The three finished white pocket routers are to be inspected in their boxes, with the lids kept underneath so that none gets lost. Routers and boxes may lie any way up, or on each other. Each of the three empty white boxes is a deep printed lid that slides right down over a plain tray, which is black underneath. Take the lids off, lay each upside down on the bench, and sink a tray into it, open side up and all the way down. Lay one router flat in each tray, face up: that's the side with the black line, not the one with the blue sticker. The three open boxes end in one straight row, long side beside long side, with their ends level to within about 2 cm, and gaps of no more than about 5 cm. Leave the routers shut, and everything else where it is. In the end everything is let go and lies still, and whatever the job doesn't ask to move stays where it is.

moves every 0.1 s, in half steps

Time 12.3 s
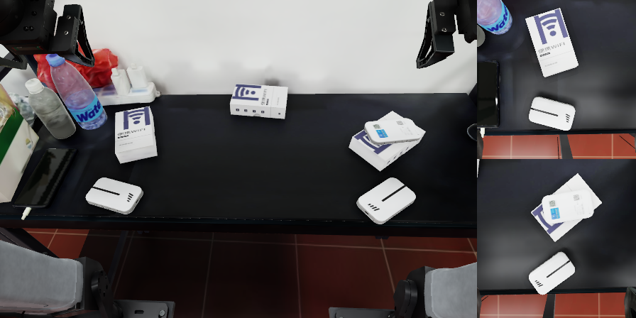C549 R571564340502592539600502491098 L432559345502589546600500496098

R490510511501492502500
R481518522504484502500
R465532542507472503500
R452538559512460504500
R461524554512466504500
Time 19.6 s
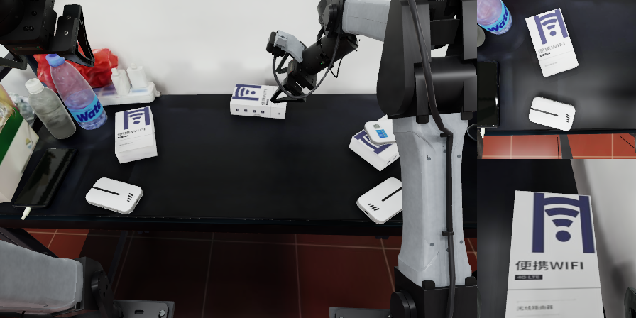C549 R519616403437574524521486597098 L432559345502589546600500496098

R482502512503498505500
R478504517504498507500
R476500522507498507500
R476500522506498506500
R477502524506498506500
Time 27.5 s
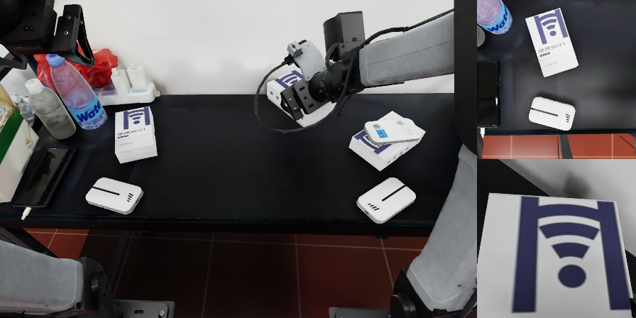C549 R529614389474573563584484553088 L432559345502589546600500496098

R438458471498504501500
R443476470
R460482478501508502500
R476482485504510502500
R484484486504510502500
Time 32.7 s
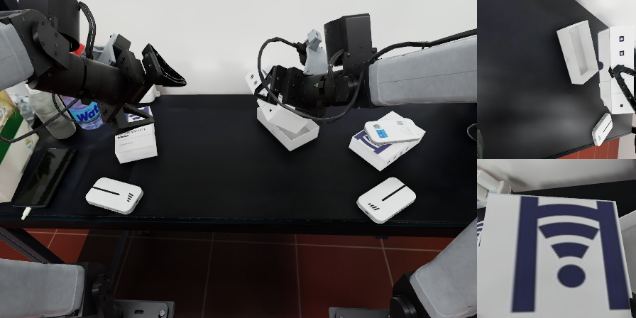C549 R513603375442559555579556524088 L464585354559567545571431511098

R502444492498516560500 L585508540511494436500
R502444496505512544500 L559492533512496452500
R503446498506512546500 L559486536515494453500
R504446495505514549500 L564492537515494450500
R508458490501516554500 L575514535509494444500
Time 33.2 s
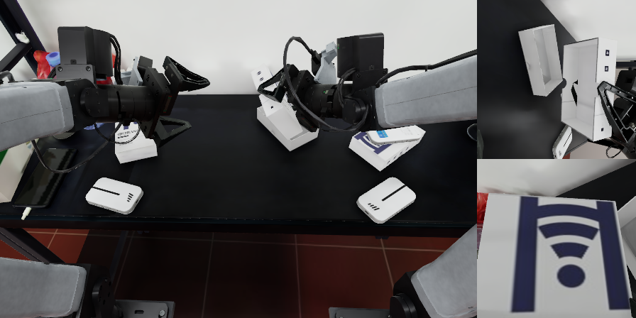C549 R513603372433547558563577510088 L476592358573547550548413512098

R509464492500518555500 L574518541510490441500
R510462494501518557500 L572500546514488441500
R509464496502518558500 L571482544520488439500
R509464499507514543500 L548458538523490454500
R511466502507516541500 L544446531526490462500
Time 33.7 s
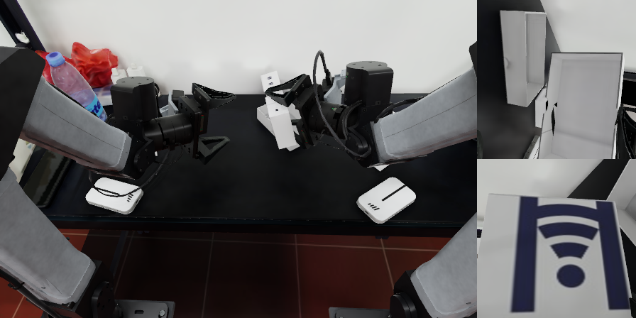C549 R514605370429532562538593495088 L490606363581528552519404521098

R512462504509516537500 L542440525527490471500
R514468503508518535500 L547458517520494475500
R507468500506516534500 L541472512514496484500
R498460501508514531500 L529472512511496488500
R496456500510512527500 L524468511513496491500
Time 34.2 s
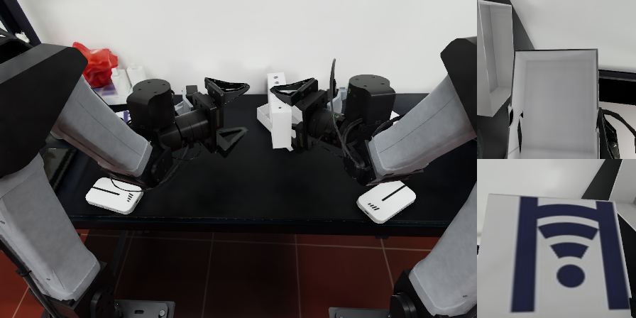C549 R514604370429520567517598489088 L499601365583514555508401513098

R491456501512508518500 L515472512513496494500
R492462503510508512500 L508480509509496496500
R494464506510506508500 L503484508507496496500
R493466507509506506500 L504484507507498496500
R495466508509506503500 L504486507507498496500
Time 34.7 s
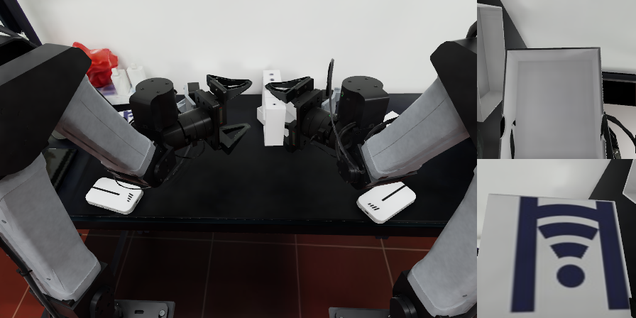C549 R511602369429517568512599488088 L500600365582512556506401512098

R497466509511504502500 L503486505508500497500
R501468509511504502500 L505488504506500498500
R504470507509504503500 L505488504506500498500
R503472505508504502500 L505486504506500498500
R503472505508504502500 L505486504506500498500
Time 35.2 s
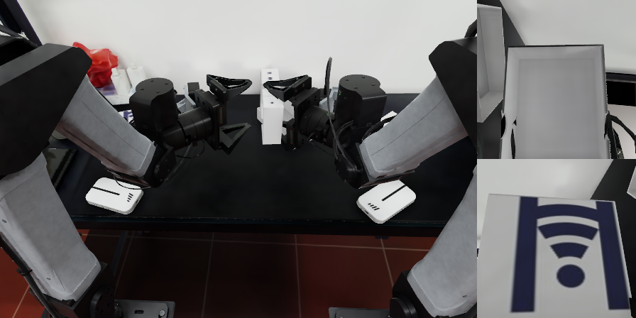C549 R510602370429517568512599488088 L500600365582512556506401512098

R503472505510504501500 L505486504506500498500
R503470505511504502500 L505486504506500498500
R503468505511504502500 L505486504506500498500
R505468504511504502500 L505488504506500498500
R505468504511504502500 L502492503
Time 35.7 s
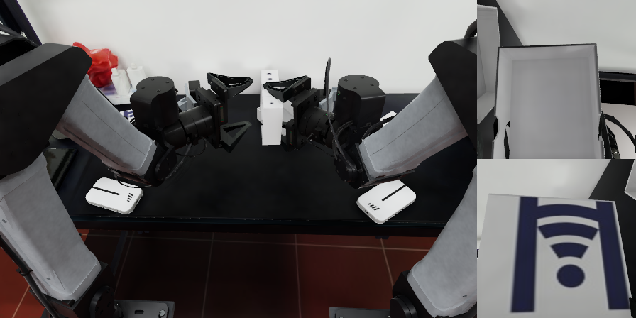C549 R510602370429518568512598487088 L500599366582511556506401511098

R505468504511504502500 L501494502
R505468504511504502500 L501496502
R505468504511504502500
R503468505511502502500
R502472503511502502500
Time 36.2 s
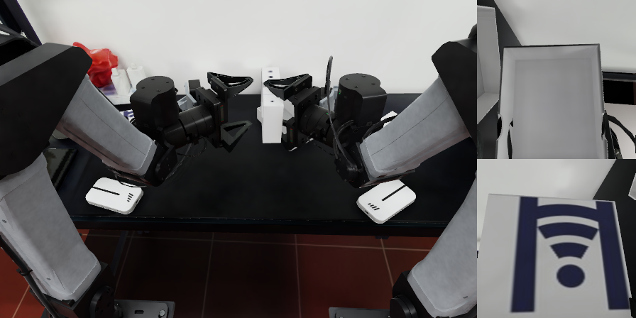C549 R510601370430516569512599488088 L500599366582510556506401510098

R502478503508500502500
R501482502508500502500
R501484502506500501500
R501484502506500501500
R501484502506500501500
